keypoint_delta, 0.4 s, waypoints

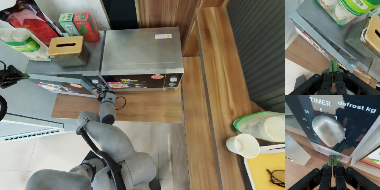R -347 897 348, -32 61 72, 91 -1 41, 1. L -622 528 300, 11 86 50, 75 -41 53, 0. Camera 956, -7 94 33, 100 8 0

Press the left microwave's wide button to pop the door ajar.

R494462470502516486510517489 L500500500500500500500500500
